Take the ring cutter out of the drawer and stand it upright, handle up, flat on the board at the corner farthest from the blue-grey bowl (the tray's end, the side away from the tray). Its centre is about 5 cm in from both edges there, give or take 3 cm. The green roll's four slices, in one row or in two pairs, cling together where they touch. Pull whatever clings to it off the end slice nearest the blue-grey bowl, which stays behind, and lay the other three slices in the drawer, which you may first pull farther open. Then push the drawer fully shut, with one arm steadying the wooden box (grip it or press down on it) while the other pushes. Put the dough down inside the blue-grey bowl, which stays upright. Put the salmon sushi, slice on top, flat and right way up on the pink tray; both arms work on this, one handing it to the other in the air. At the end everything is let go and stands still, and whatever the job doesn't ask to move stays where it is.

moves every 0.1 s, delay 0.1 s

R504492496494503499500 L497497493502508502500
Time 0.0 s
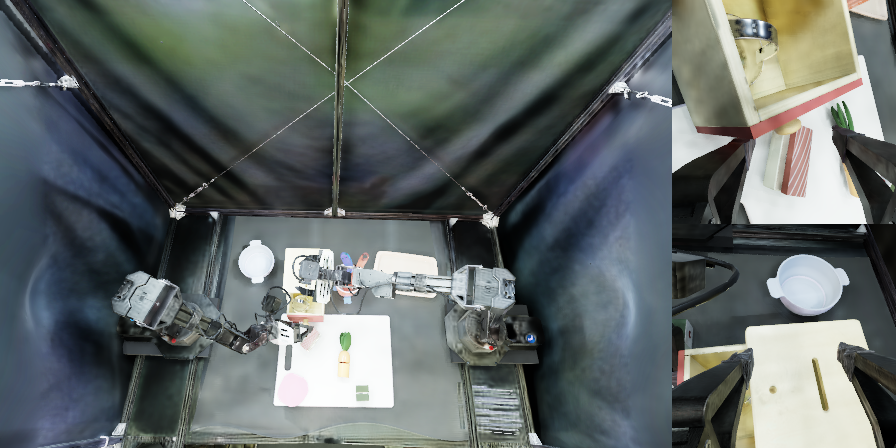C564 R469764340422558525515478596061 L480799306570564533572436473062

R508484493488506498500 L494494486504515503500
R509482492486507498500 L494491481506520503500
R506478492488506500500 L495491478506522503500
R505480492489505500500 L496491478507523503500
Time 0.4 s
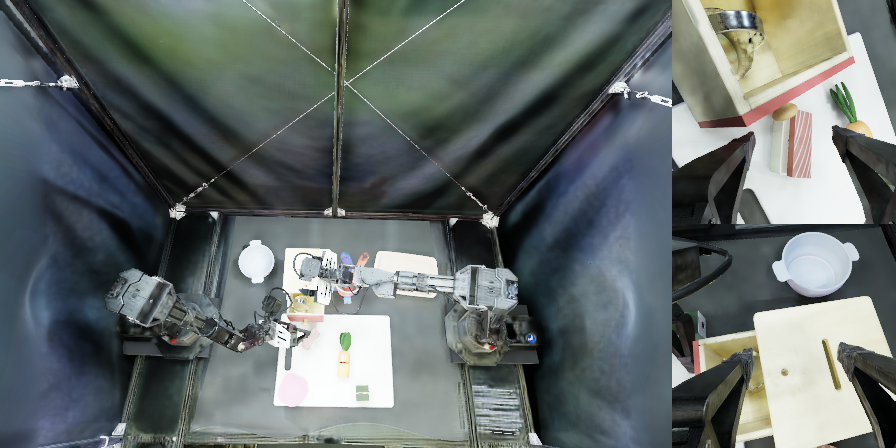C564 R472766338427565523519488597061 L478798303571565526570440461062

R505483493490505500500 L496491478507523503500
R505483493490506500500 L497492480508523503500
R505483494490507500500 L498492481508523502500
R505483493490506500500 L498493483509522502500
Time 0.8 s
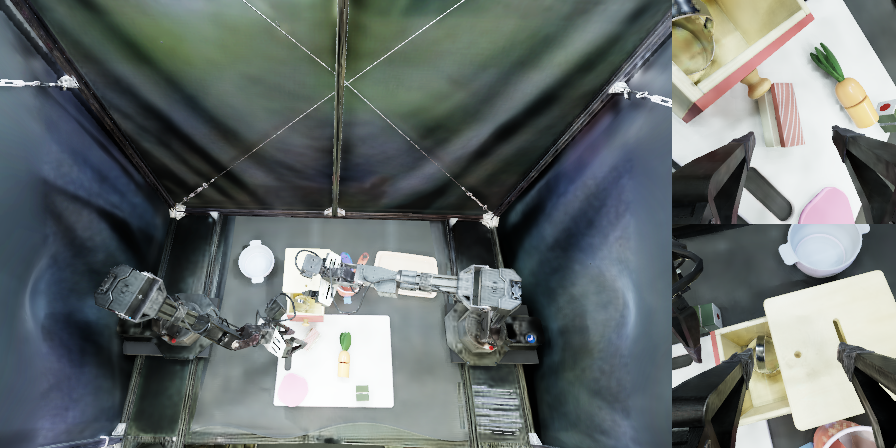C564 R476766336432571518526500597061 L476796296573567511557448437062

R505483493490506500500 L498493485509521502500
R505483493490507499500 L499492487510521502500
R505483494491507499500 L500491488510521501500
R505483494491507499500 L505488488510520500500
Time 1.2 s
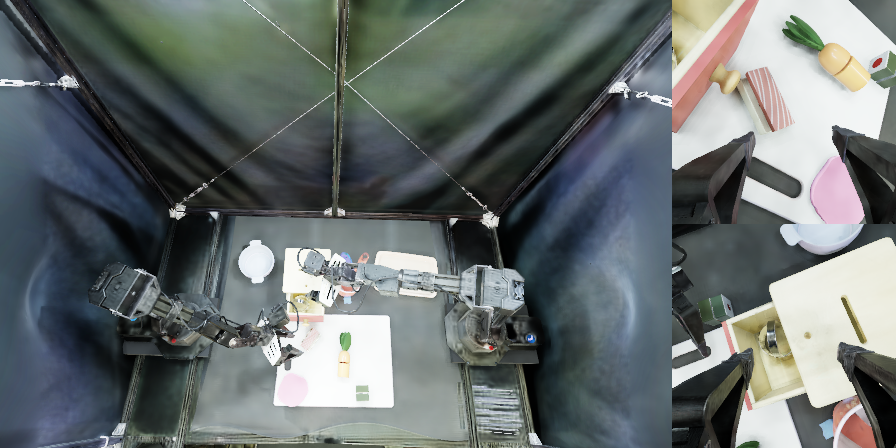C564 R479766333437576514534511593061 L475795292572569500540459418062

R504484493491506499500 L509485488509520498500
R505484493491507499500 L510485489509520498500
R505484493491507499500 L508486491510520498500
R505484493492507499500 L507488492511520499500
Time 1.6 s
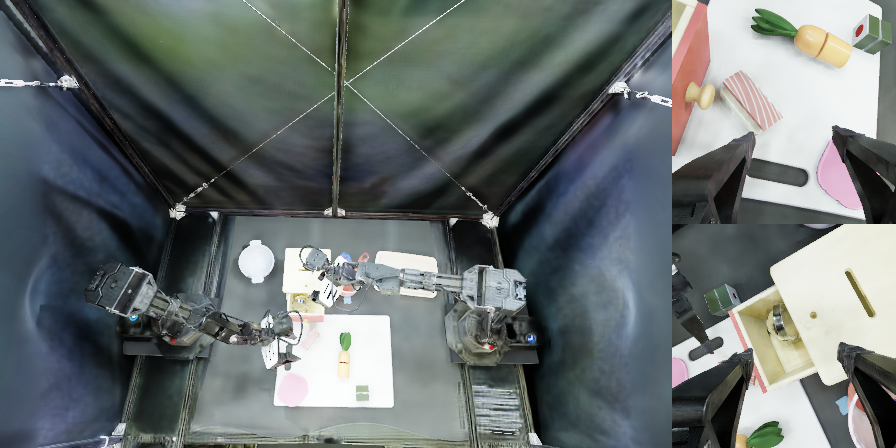C564 R483767331443581510542519589061 L475793289570571492519470407062

R505485493492507499500 L507488493511519499500
R505485493492507499500 L508489495512519499500
R505485492492507498500 L508489496512518499500
R505485493492507498500 L508490497512518500495
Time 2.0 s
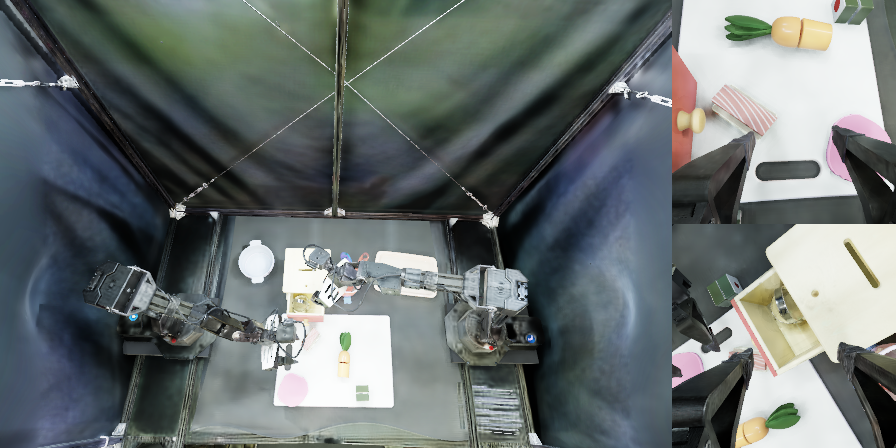C564 R486768329448585506551525582061 L476792288567573485496484401062

R505485492492507498500 L508492497513519501495
R505486492492507498495 L507495499514519501500
R505485493493508498495 L507498500515520501500
R505486493493508497500 L507498501514520501500
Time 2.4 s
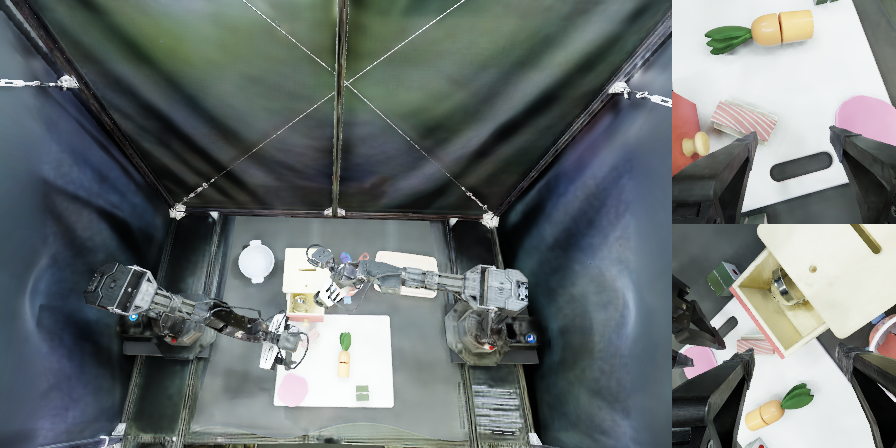C564 R490768327454589502560530574059 L477791288561577482474498403058

R505485492493507497500 L508496501513519501500
R506487492493507497500 L509494501512518501500
R505488492493507497500 L509494502511518501500
R505490492493508497500 L509493503511519500500
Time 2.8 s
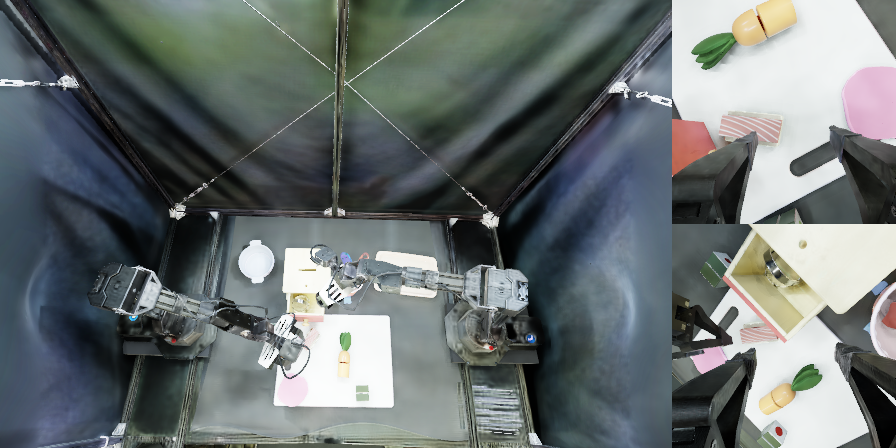C564 R493769325461592497569531565057 L478792289554582481452512413058

R505490492494508496500 L509494503511519500500
R505491492494508496500 L509494503511518500500
R505493492494508495500 L509495503511518501500
R505495491493507495500 L509495503512518501500
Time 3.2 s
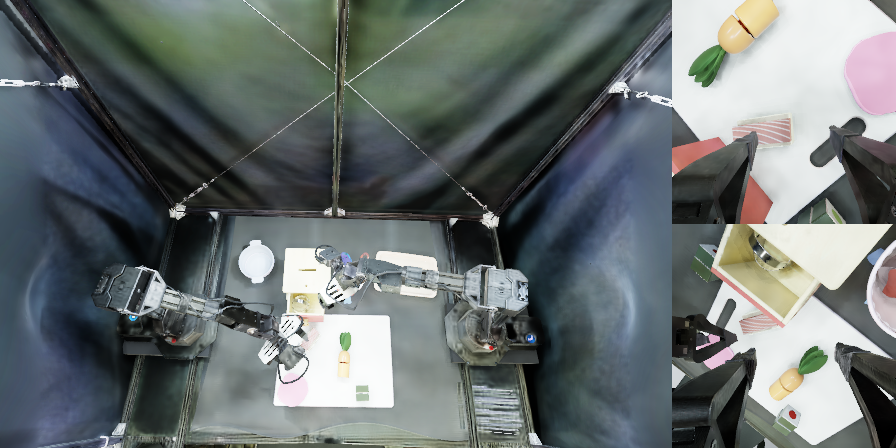C564 R497769323467594494578531554057 L479791290547586482433522430058

R505497490494507494500 L509494503512519501500
R505497490494507494500 L509495504511519501500
R505497491494508494500 L509494504511519502500
R505496490494508494500 L509495504511518502500
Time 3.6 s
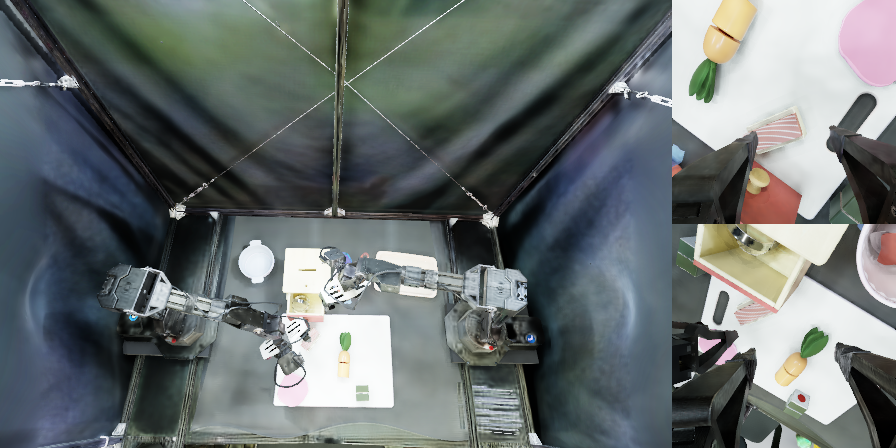C564 R501770320474596489586528543057 L481792291540590484417529452058

R505495490495507494500 L508495504511518502500
R505495490495507494500 L508494503510518502500
R506495489495507494500 L508494503510519502500
R505497488495507494496 L509494502510519502500
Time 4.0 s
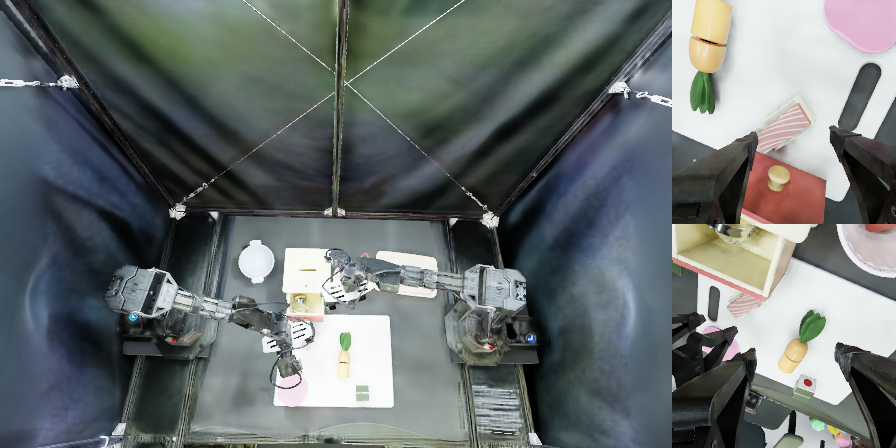C564 R505770318481597485592523532057 L482792293533594489408530476058

R505496488495507494500 L508495502511519503500
R505496487496507493500 L508495501511519503500
R505496488496507493500 L507495500510519503500
R506497488496507493500 L507495499510520503495
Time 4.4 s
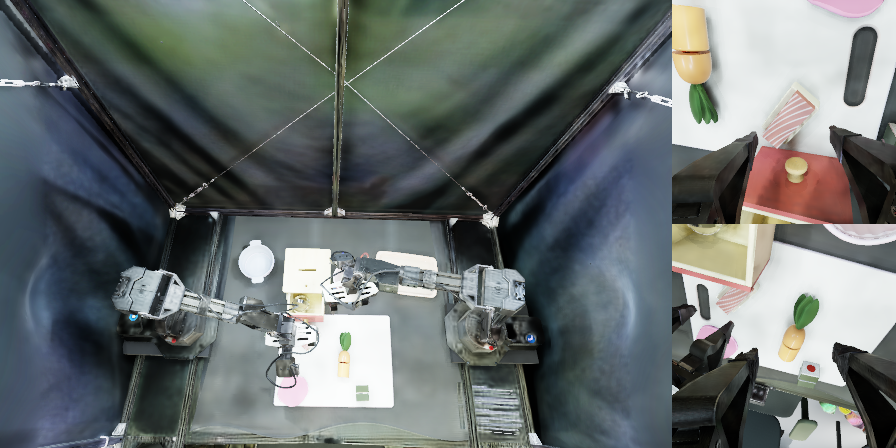C564 R508771315489597481597516521054 L483793295526596495403526501058

R506497488496507493500 L506495498510519504495
R506498488496507493500 L506495498510519504500
R506498488496507493500 L506494497510520505500
R506498488497507493500 L506494497510520505500
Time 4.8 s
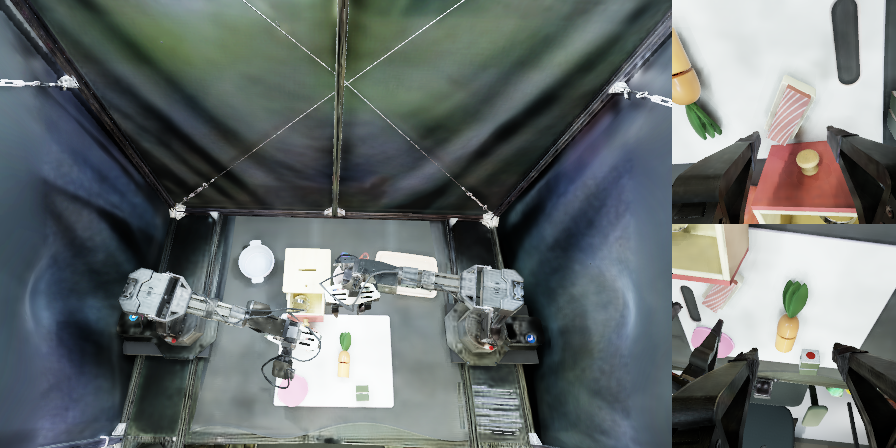C564 R512771312495597477599508511054 L484793295520598501405519523053

R506499489497507493500 L506495497510520505500
R505503489497505494500 L505495496509517504500
R504507490498503495500 L505494495507514503500
R505509491499501496500 L505493495505512502500
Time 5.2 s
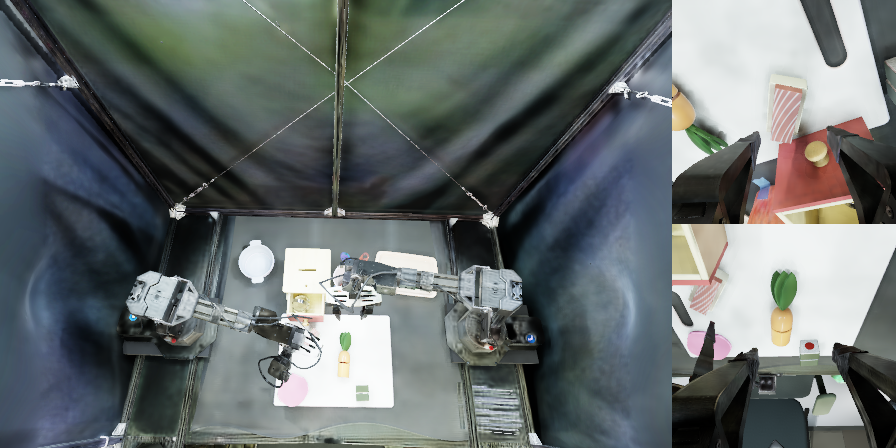C564 R515772310500596473600500501054 L484794295513599510412507546053

R505509491499500496500 L505494495504509502500
R503506492 L505496496502505500500
R501505493499500499500 L503499495501503499500
R500503493500501500500 L502501495
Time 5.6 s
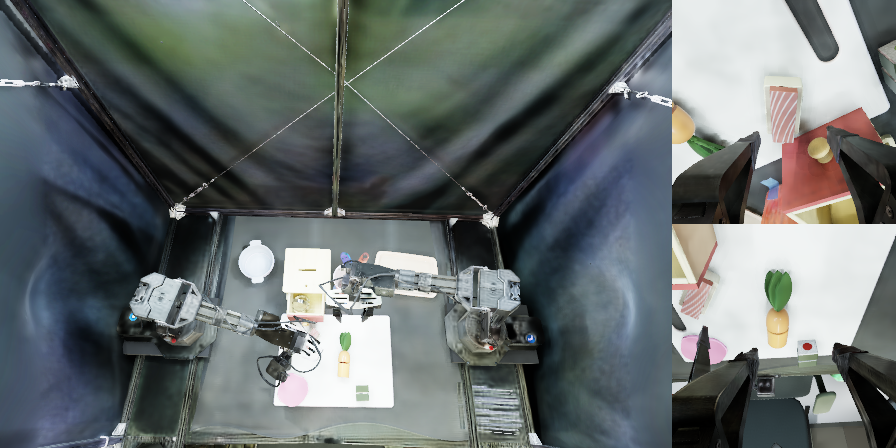C564 R516774308503596472600496500054 L484795295510598514417501555053

R499502492 L500503496
R500501493 L498503496500501501500
R501500494 L500500496
R501500495 L500499496
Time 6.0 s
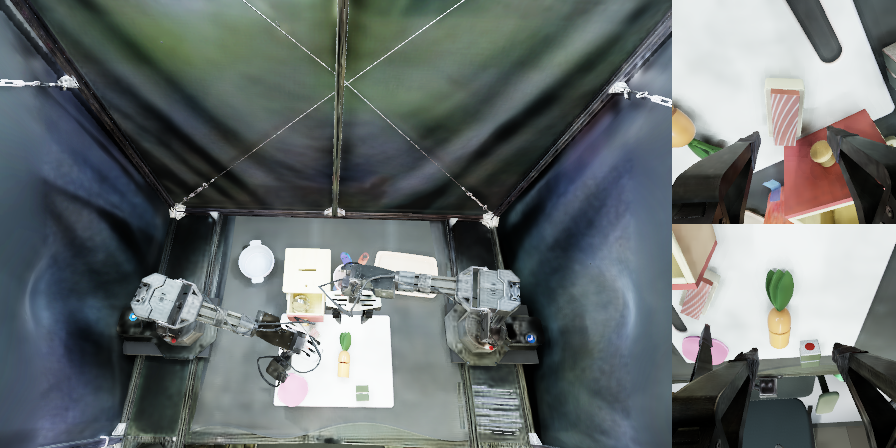C564 R516775307503596472600497498054 L484796295511598515417501556053

R501499496 L501497496
R501499496 L502496495
R501499496 L502496495
R501499498 L502496496
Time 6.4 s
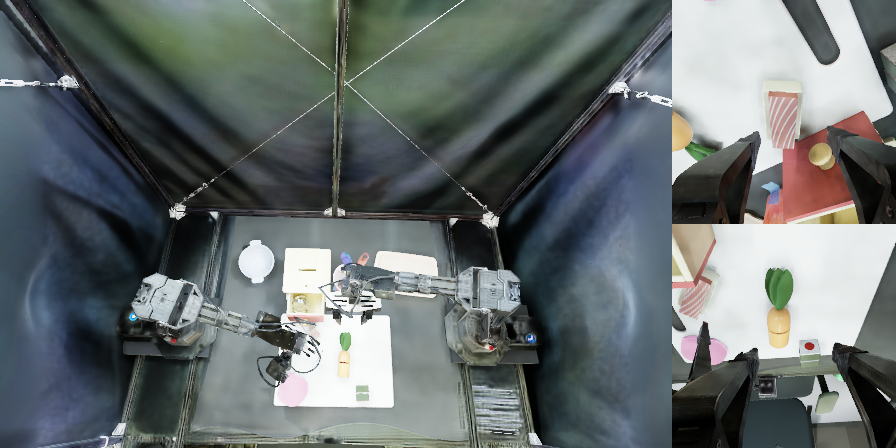C564 R516775307503596472600496499054 L483797295510598515417500556053

L502497497
L503497498
L502498499
L502498500
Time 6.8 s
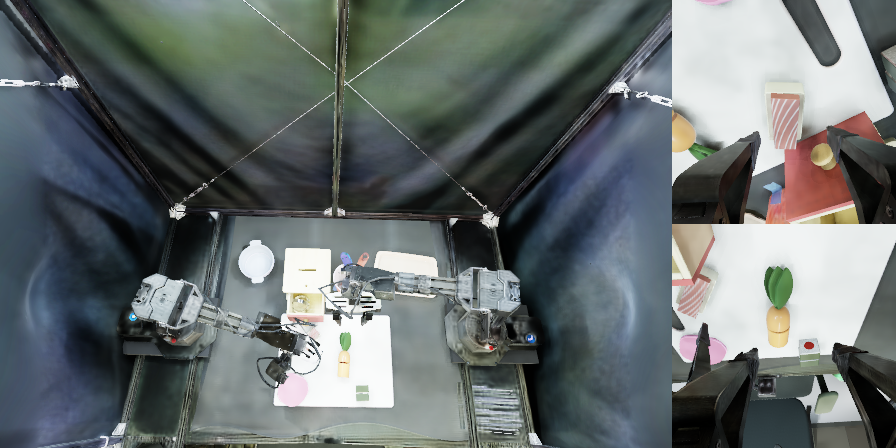C564 R516775306503596472600496499054 L484796294510598515418500557053

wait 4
L501502499500501499500
L502507499500502499500
L502509498500503499500
L500510499500503500500
L497520500
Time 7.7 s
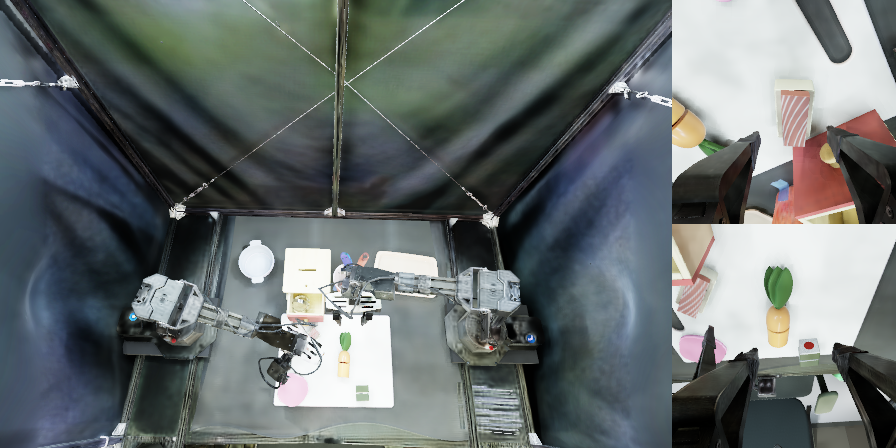C564 R516775306503596472600496499054 L486796293513598514418503558053

L495529500
L494531501
L493528501
L493523501
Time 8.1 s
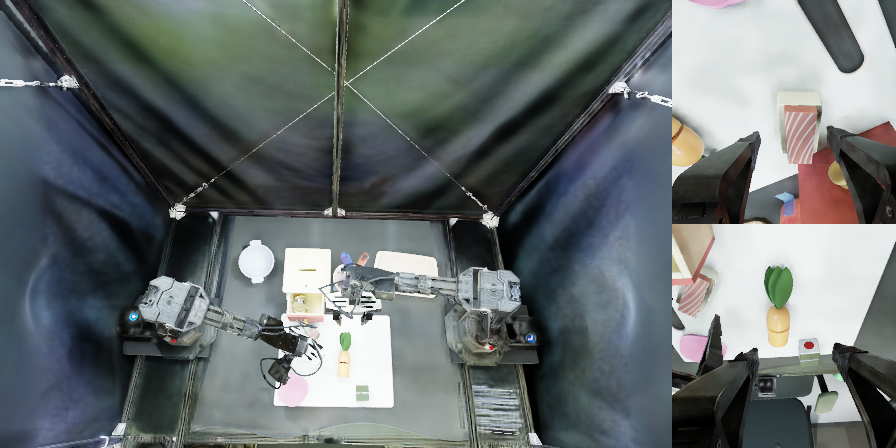C564 R516775306503596472600496499054 L486802293514598513420504560053

L493518502
L493514502
L493510501
L493509502501499503471
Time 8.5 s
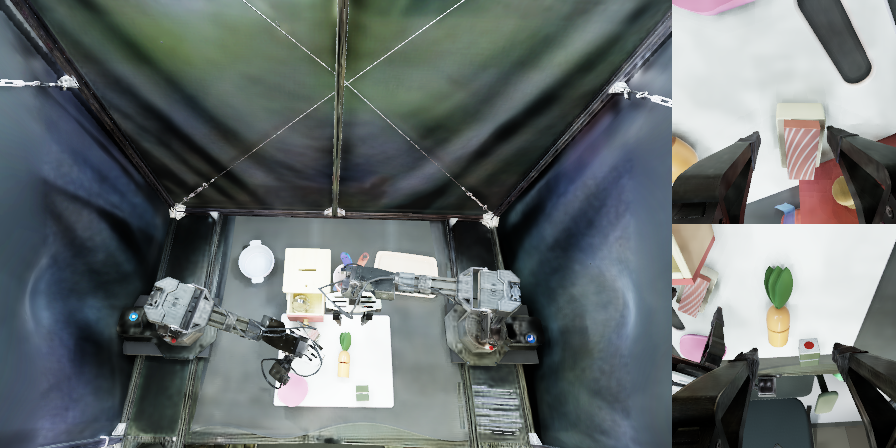C564 R516775306503596472600496499054 L486806293514598513420504560053

L494508501501499502471
L493508501501499502483
L494507501501500502487
L494507501500500502487
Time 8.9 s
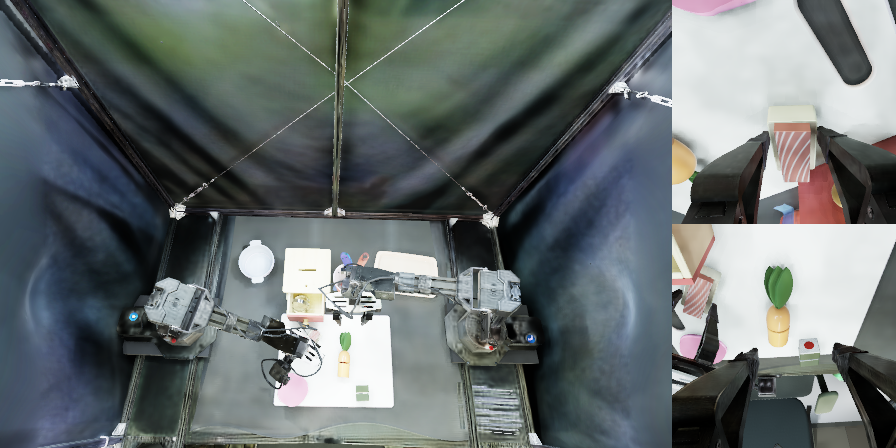C564 R516775306503596472600496499054 L486806293514598513420504559038

L495506501500500502487
L495506501
L495506501
L504485498500496500490
L513465494499492499490
L526460487499488498490
L535464482499486498490
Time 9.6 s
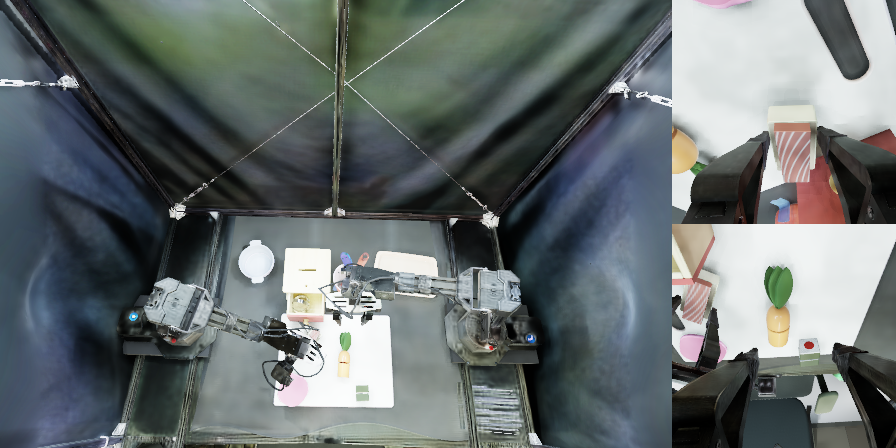C564 R516775306503596472600496499054 L488802292512598514416502555038

L531476483499487499490
L531480483499487499490
L533479482499486499490
L532479483500487499490
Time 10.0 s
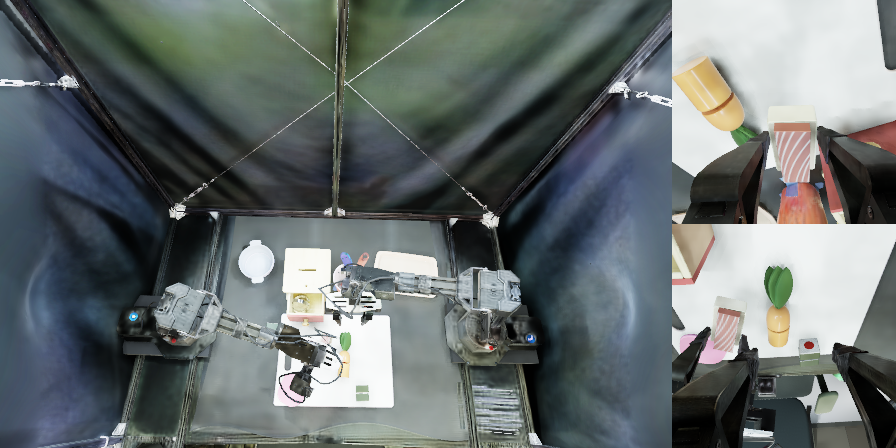C564 R516775306503596472600496499054 L498794287510598516408503540038

L533478484500487499490
L535477485499486498490
L533477487499487498490
L530478500499486498490
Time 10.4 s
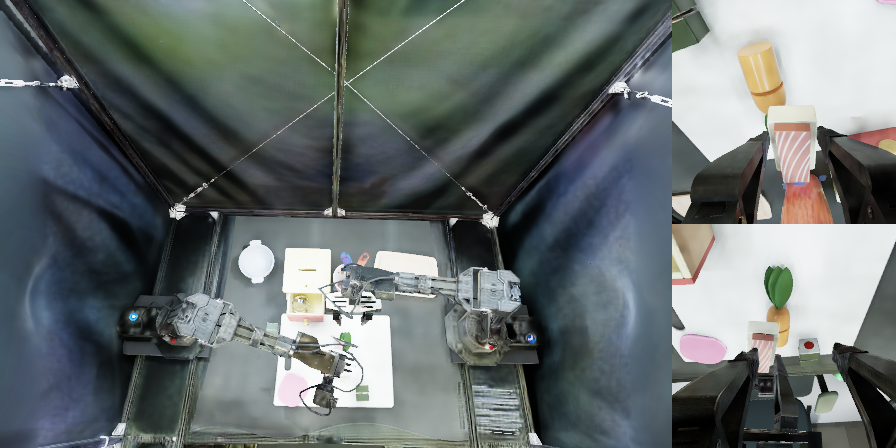C564 R516775306503596472600496499054 L509788283507598517403503524038

L527479510499487498490
L524481515499488498490
L519484517499490498490
L511491518500493499490
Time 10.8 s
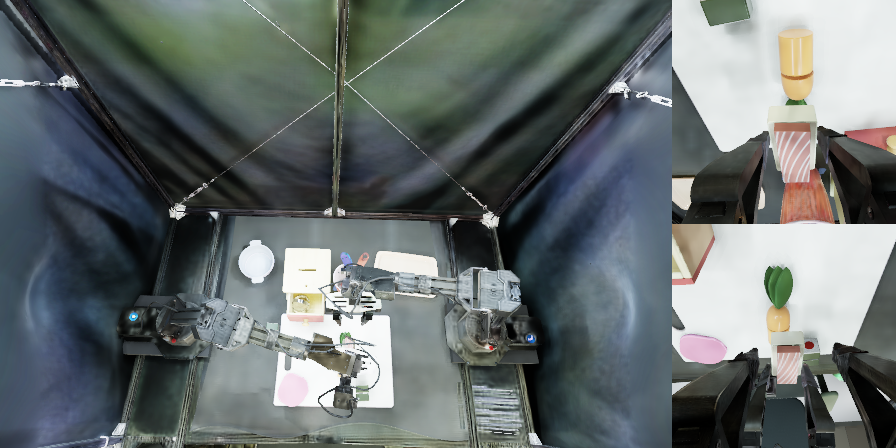C564 R516775306503596472600496499054 L516783284505598518401503511038

L505495516500495499490
L503497516500496499490
L502496515500496499490
L501498514500497500490
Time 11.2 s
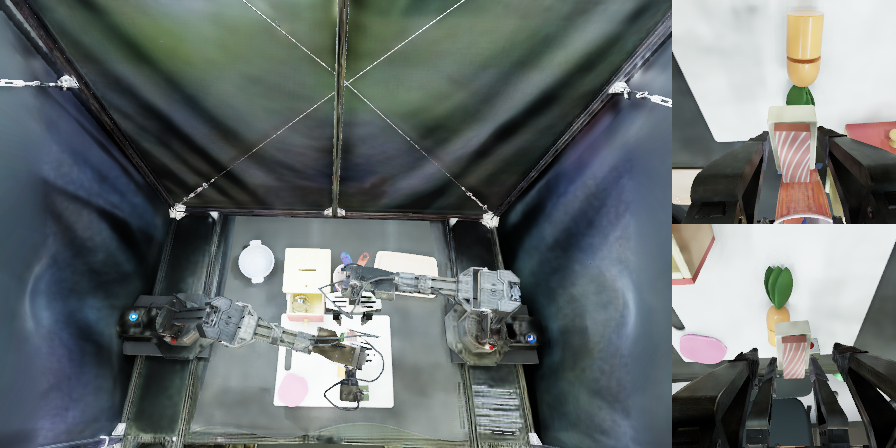C564 R516775306503596472600496499054 L518783288503598518400502507038

L500499513
L499499513500498500490
L499500513500498500490
L500498511
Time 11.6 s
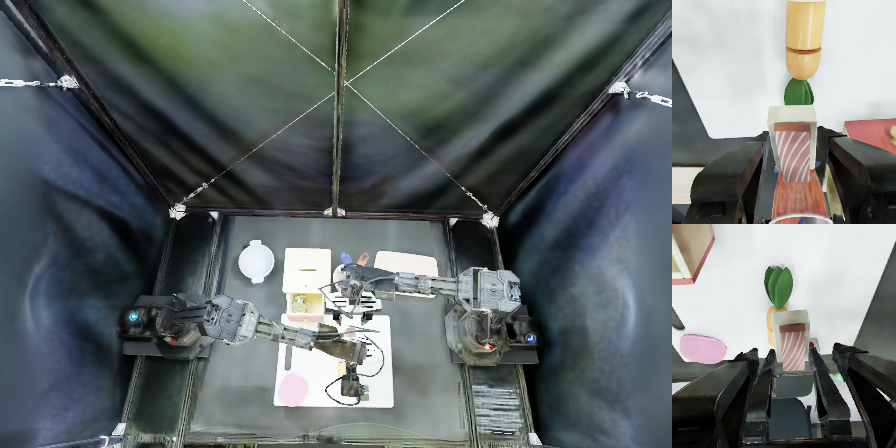C564 R516775306503596472600496499054 L517785291502598518400501504038

L501495508
L501494506
L501494505
L501494505
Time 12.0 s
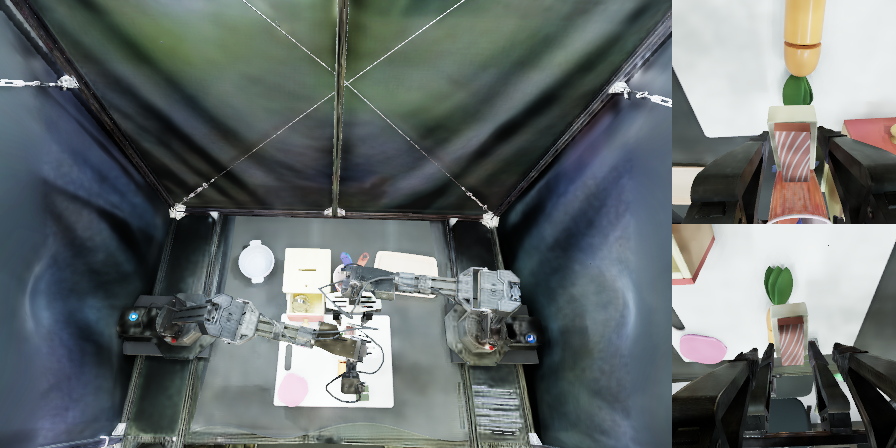C564 R516775306503596472600496499054 L517785292501598518400501504038

L501494505
L501494504
L501494502
L501493501
L501495500
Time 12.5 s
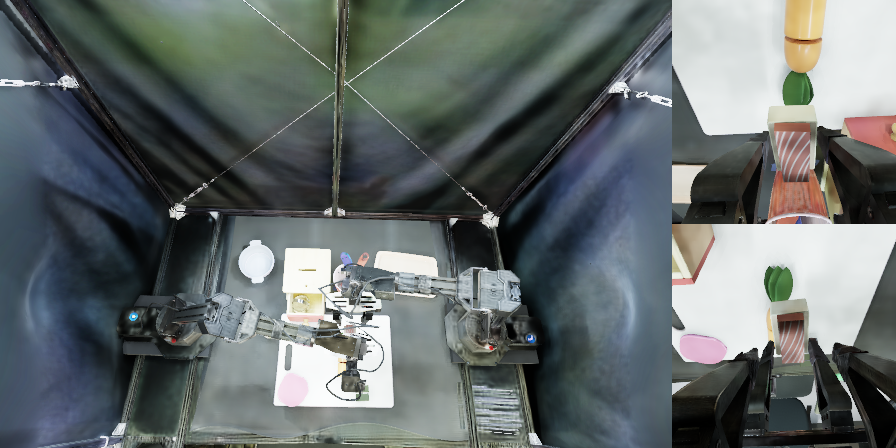C564 R516775306503596472600496499054 L517785293501598518400501503038

L500497500
L500497500
hold
hold
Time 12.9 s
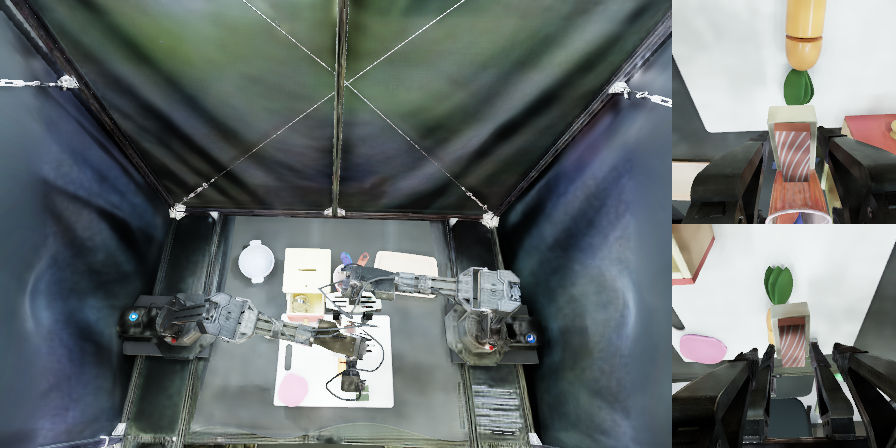C564 R516775306503596472600496499054 L517784293502598518400502503038

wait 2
R499513496500499501500
R499525492
R500531490
R500531489499498500500
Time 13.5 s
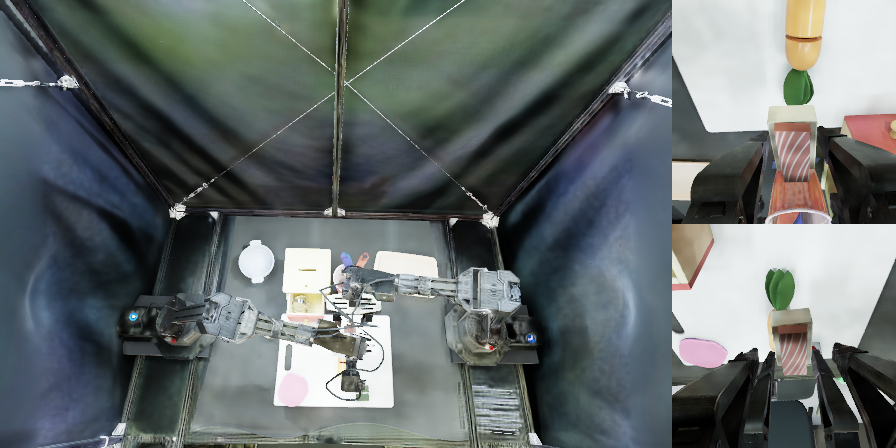C564 R516779305502596473600498498054 L517784293502598518400502503038

R500525491
R501520493
R501515496
R501511497
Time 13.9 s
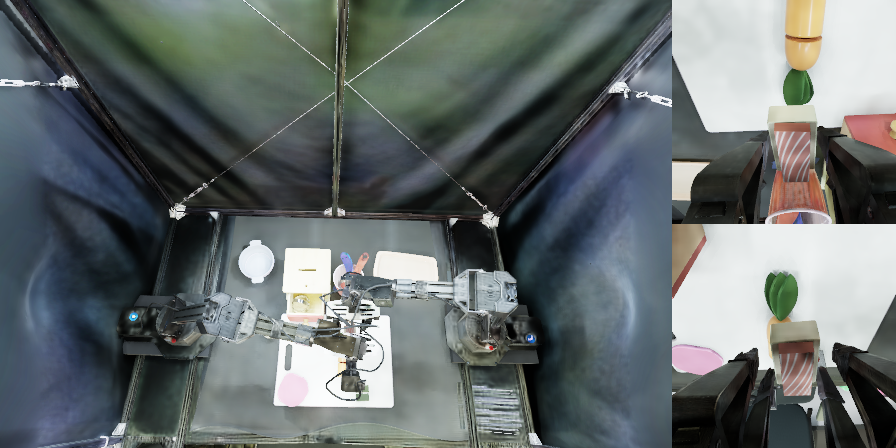C564 R515785303501596472600499499054 L517784294502598518400502503038

R501508498499499498468
R500507497499498499469
R500506498499498499481
R500506498499498499488
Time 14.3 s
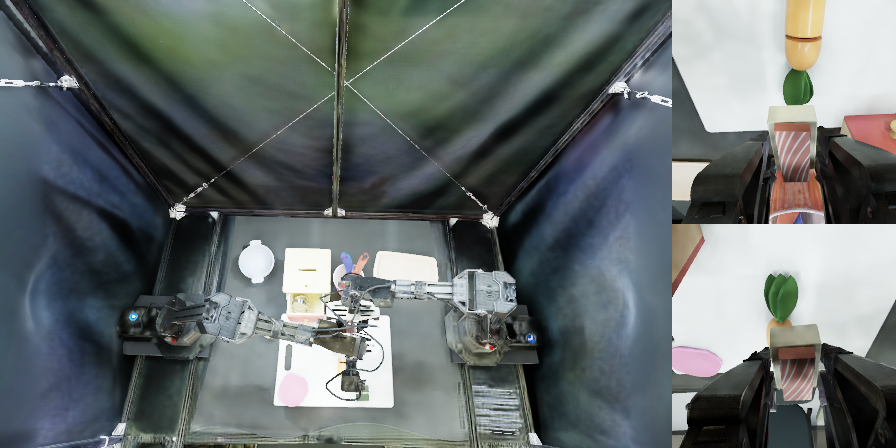C564 R515786303501596472600498500035 L517784293502598518400502503038

R501505499500499499488
R500505499500499499488
R501505499
R501504500
R501505499
R501505499
R501505499 L500500501500500500519
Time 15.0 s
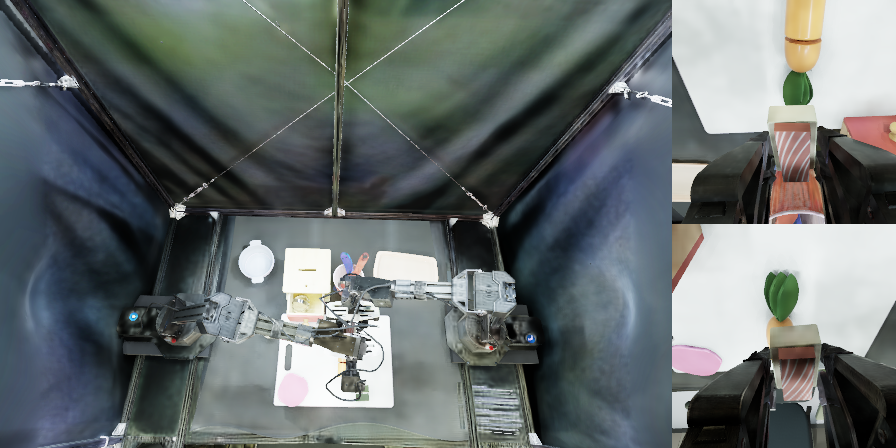C564 R515786302501596471600499500035 L517784293502598518400502503038

R501505499 L501501501500500500519
R501504499 L500501501500499500514
L499501498
L501501491
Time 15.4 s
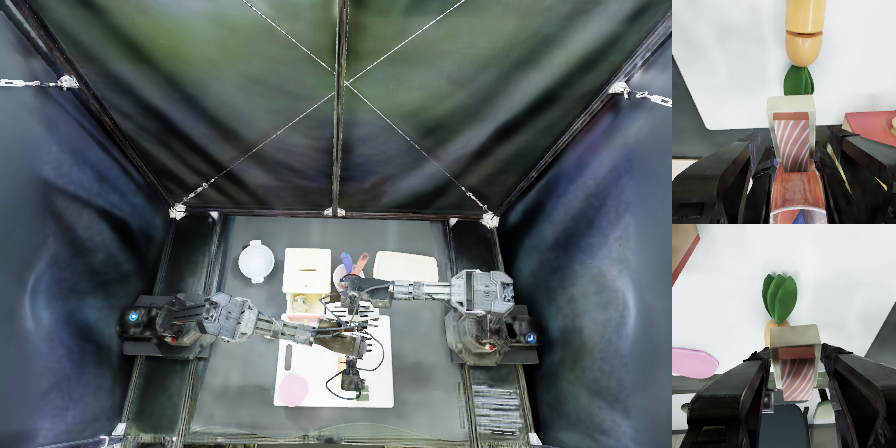C564 R516788302503596471600497501035 L518784294502598519400502504055

L502499485499499501500
R496497505 L502489476
R493495511501500502490 L500482469
R493494511 L499487473
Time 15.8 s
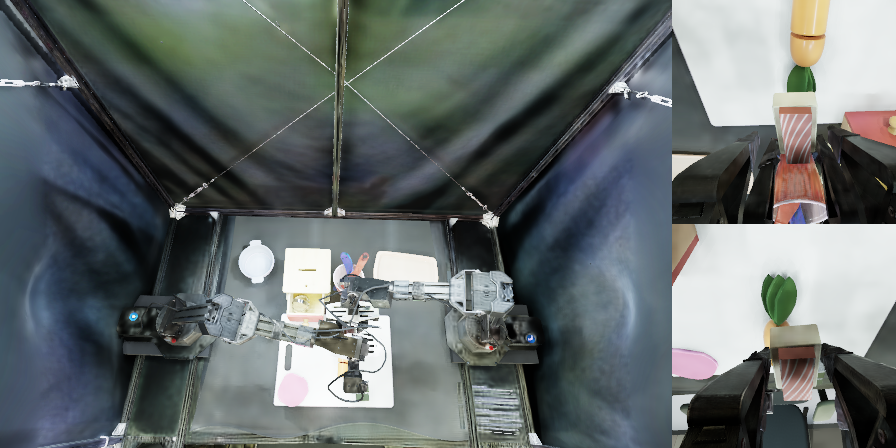C564 R516788302503596471600497502035 L519779292503598519400502502055

R507491516501498502490 L485497482501501502500
R522489519500496502490 L472505491503501502500
R531487522500495502490 L464503494505501501500
R536487521500494501490 L464504495505501500500
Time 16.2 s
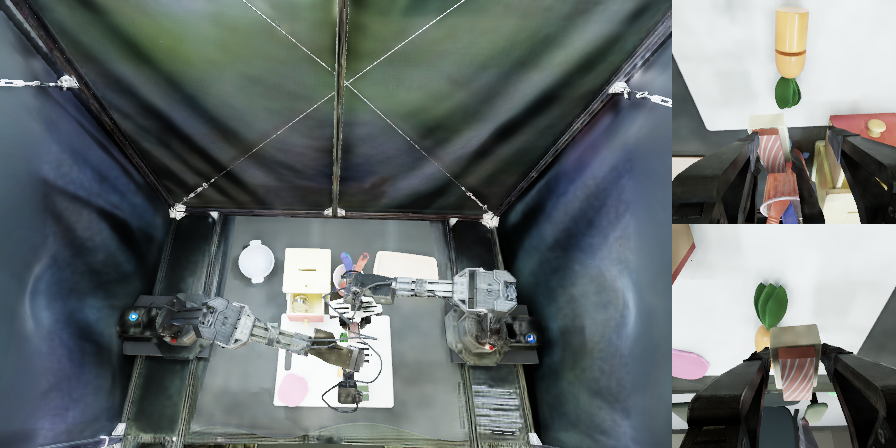C564 R519787306504596472600498507035 L513777287501598521400501503055

R539488518500493501490 L465509496505502500500
R539489515500492500490 L467512499505502501500
R539489515500492501490 L466512502505501501500
R540490516501492500490 L466513502505501501500
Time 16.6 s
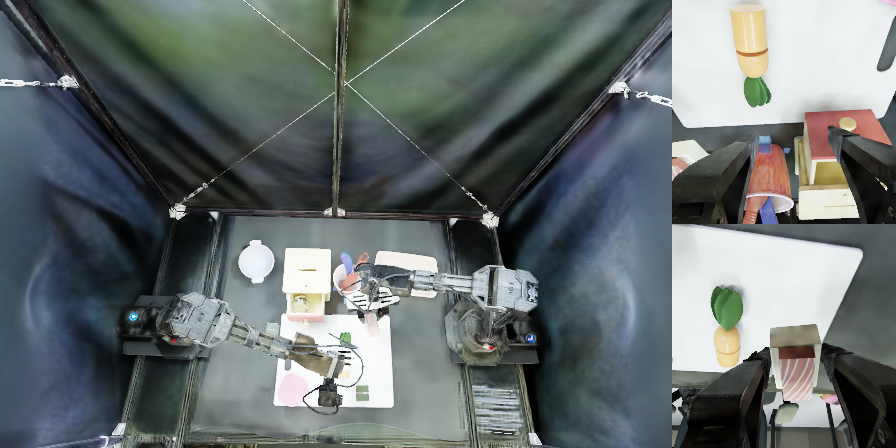C564 R532784311507596473598498518035 L502778288502596527400501504055

R539491516501493500490 L467513501505501501500
R537493520500493500490 L467513500506501501495
R537495524500493500490 L466513501506501501495
R535497526500493500490 L467513501505502502500
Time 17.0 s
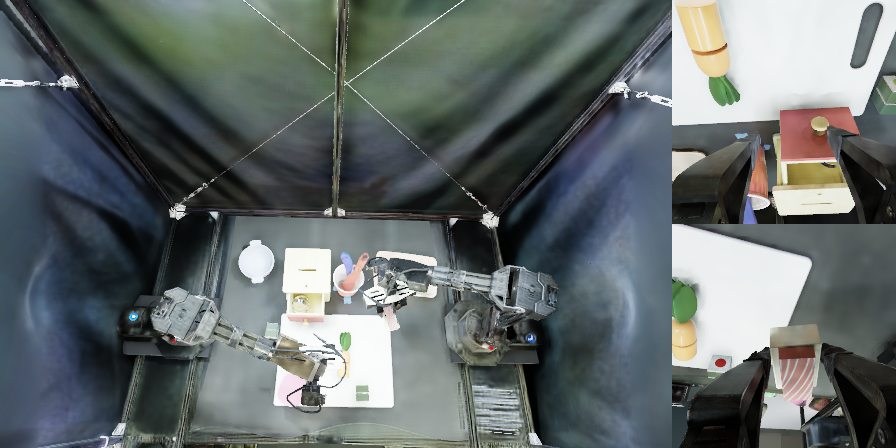C564 R543782315509596474596498528035 L492781289502595532400501504054

R530500530500493500490 L466514502505502502500
R525503534500493500490 L465515503506501502500
R522505536500493499490 L466515502506501502500
R515507539500493499490 L467514502506502501500
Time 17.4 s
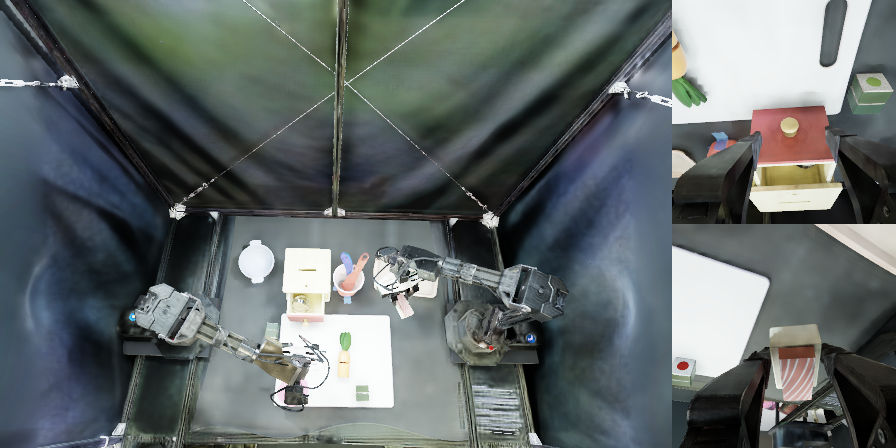C564 R554782326512596476592499540035 L480784291503592538400500505051

R510511540500493499490 L467514503506502501500
R504510543500493500490 L466514503506502502500
R501506532501496500490 L476512502504501502500
R502507532501496500490 L476512502505501502500
